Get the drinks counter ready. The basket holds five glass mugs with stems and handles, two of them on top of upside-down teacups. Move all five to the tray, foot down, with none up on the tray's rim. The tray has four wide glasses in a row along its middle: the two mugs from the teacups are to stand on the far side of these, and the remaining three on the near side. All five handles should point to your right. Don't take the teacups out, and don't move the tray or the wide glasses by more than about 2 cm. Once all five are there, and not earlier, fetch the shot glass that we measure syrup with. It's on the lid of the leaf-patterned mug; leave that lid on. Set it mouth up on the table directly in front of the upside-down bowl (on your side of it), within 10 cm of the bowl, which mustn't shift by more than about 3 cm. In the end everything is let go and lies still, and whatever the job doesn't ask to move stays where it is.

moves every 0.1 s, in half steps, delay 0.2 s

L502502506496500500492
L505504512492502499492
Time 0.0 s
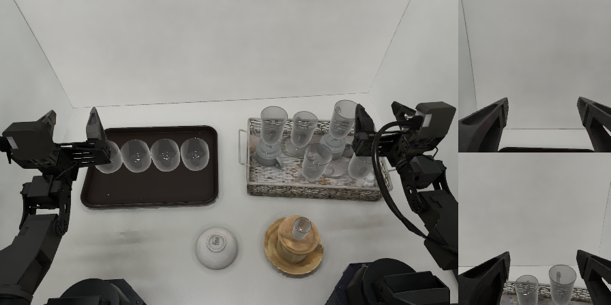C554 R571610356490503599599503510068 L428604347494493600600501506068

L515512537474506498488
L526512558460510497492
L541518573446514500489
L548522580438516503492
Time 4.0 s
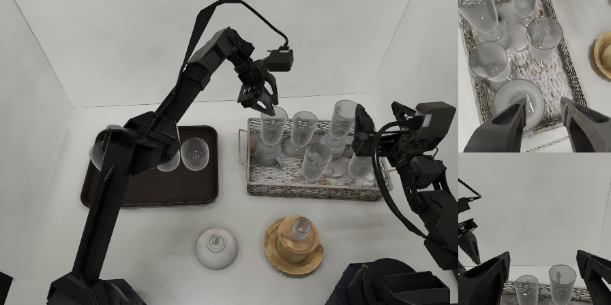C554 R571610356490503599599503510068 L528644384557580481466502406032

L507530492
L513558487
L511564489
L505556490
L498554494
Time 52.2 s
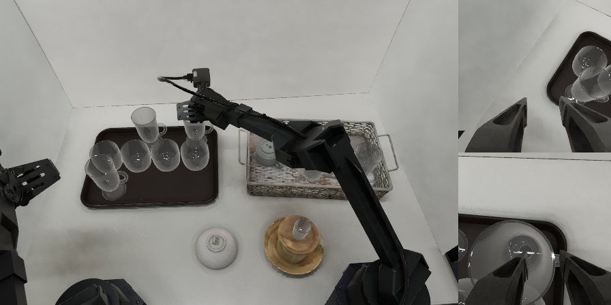C554 R479678410490586551599504514031 L395637328461571558583499556030

R565442483494488498500
R604464472488484495500
R637474468488484499500
R653480463488484501500
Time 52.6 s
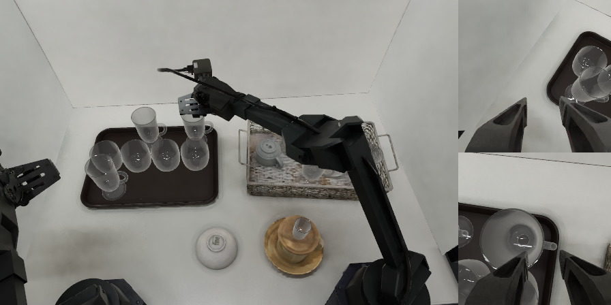C554 R484669405488588546598502522031 L395637328461571558583499556030

R655482459492484503500
R650486453494486506500
R646488451498488506500
R646490451499490508500
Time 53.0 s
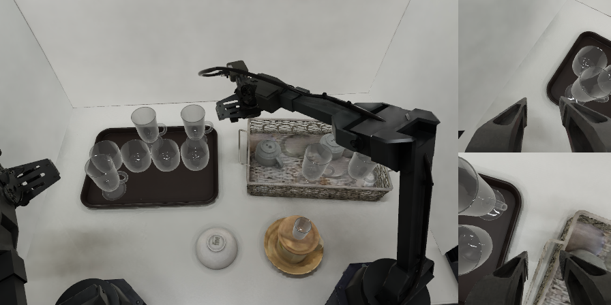C554 R509667397483591538594503535031 L395637328461571558583499556030

R646492453501492508500
R648494453503494508500
R648496451506498506500
R648498449508500505500
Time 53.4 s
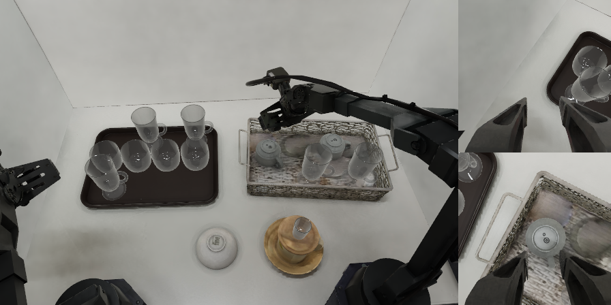C554 R533664388476591535589506545031 L395637328461571558583499556030

R634500454510502505500
R621502459508504503500
R582506472506506502500
R551508482502508502500
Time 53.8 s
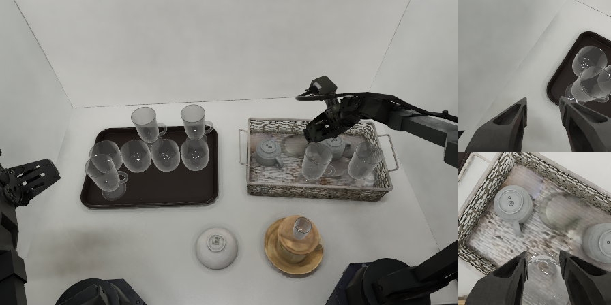C554 R557663379473588539586505550031 L395637328461571558583499556030

R521508492500506504500
R512508497
R510508499
R510508501
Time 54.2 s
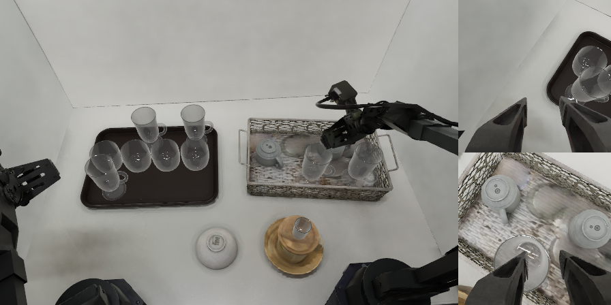C554 R565662376472586542587504549031 L395637328461571558583499556030

R510508501
R510508501
R508508501
R504508500
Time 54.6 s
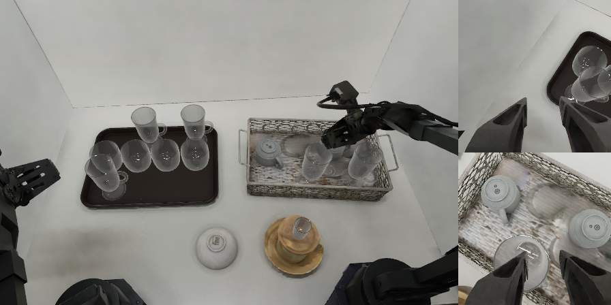C554 R565662376472586543588504548031 L395637328461571558583499556030

R502508500
R500506498
hold
hold
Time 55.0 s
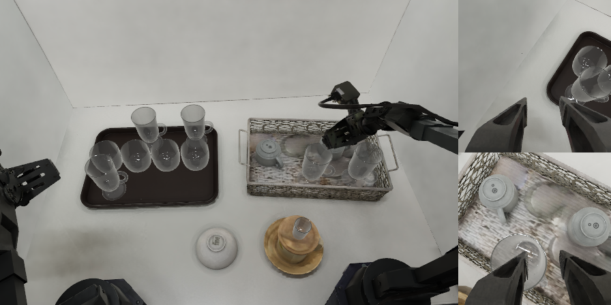C554 R566663376472586542588505547031 L395637328461571558583499556030

hold
R500516500
R502532498
R502552498
R504562498
R502558500
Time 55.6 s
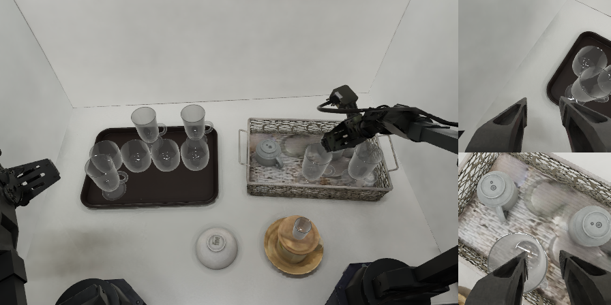C554 R566667376472586542588505548031 L395637328461571558583499556030

R502546500
R502526500
R502512498
R500504496
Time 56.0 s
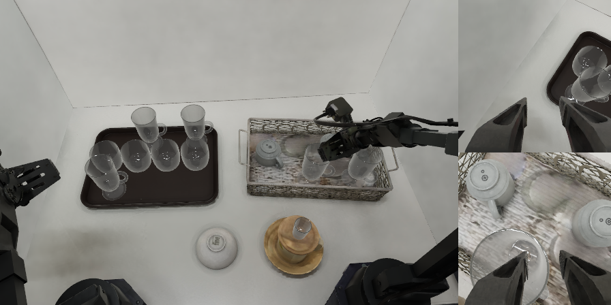C554 R566676376472586542588505548031 L395637328461571558583499556030

hold
hold
hold
hold
